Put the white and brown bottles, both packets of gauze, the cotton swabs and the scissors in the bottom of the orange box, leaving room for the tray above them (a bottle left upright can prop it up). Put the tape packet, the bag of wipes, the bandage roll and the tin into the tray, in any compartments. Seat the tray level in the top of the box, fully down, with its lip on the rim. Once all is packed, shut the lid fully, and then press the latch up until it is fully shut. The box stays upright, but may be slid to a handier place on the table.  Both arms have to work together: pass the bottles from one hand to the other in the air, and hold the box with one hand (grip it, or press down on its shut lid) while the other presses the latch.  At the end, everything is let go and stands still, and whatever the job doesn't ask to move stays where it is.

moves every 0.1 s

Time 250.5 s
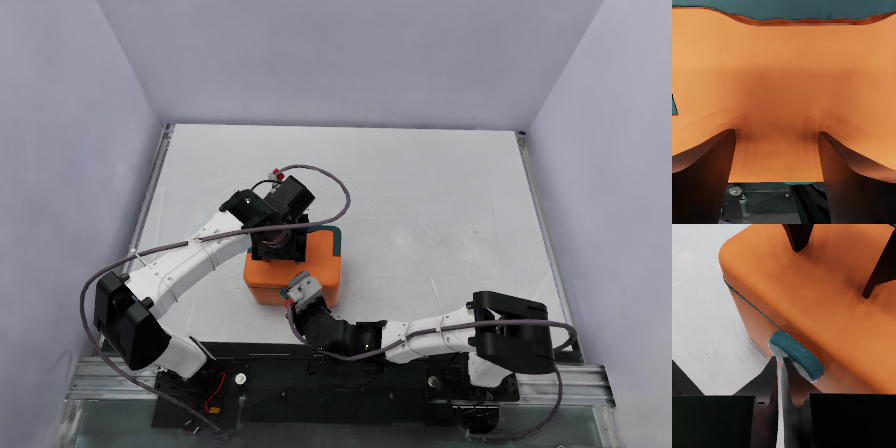C559 R469710336437523574576500565000 L466705356502593536600499495060

R501501504 L497512494496499503500
R501501504 L497512493496499503500
R501501504 L497512494496499503500
R501501504 L497512494496499503500
R501501504 L497512493496499503500
R501501504 L497512493496499503500
R507501492 L497512494496499503500
R513501481 L497512494496499503500
R521501471 L498503496496499503500
R528501465 L499495499496499503500
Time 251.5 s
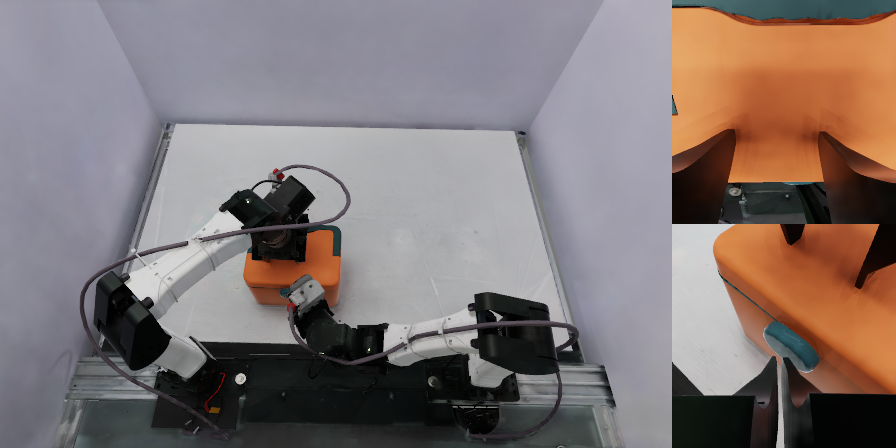C559 R472710333439523576577497563000 L466705356502593536600500495060

R529500462 L495483500497499503500
R526500467 L492472500499499502500
R524504473 L488466500502499501500
R519506479 L486471498
R513508484497499499540 L481478497505499502500
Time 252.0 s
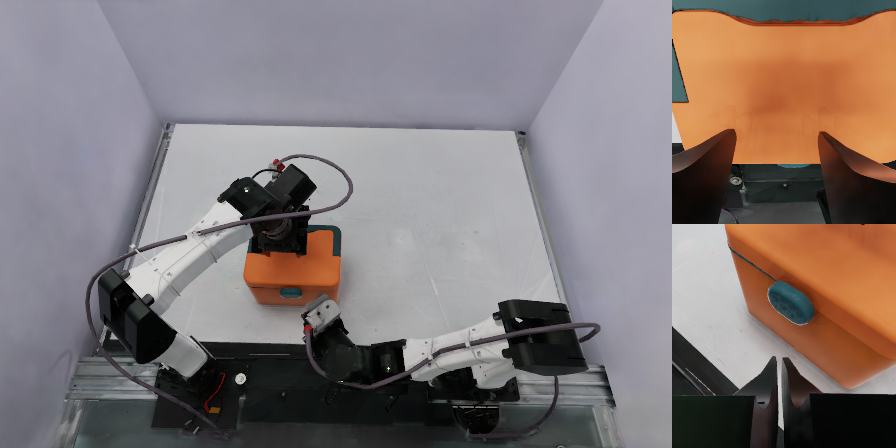C559 R479708325439521577578498562003 L467698357502594535600500496060

R509508488497498499540 L477481497507499502500
R507508489497498499533 L477480498509500502500
R505506488498497500500 L475482499510499503500
R505505488498497500500 L477487501509499504500
R504505488498497500500 L479490503508499504500
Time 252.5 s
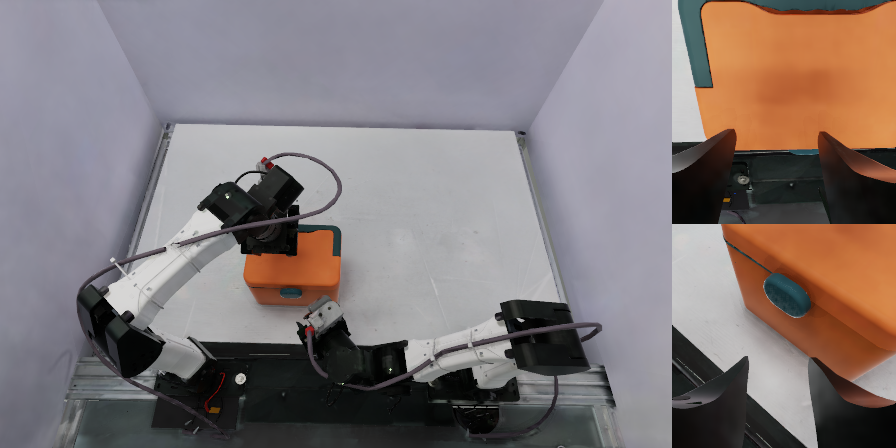C559 R480709324440522577578497562039 L462694355504591541600498495060

R504504490498497500500 L480490504508499504500
R502503494 L481489506509499503500
R501503497 L483489505509499503500
R500502498 L486490506508499503500
R499502498 L488492506507499503500
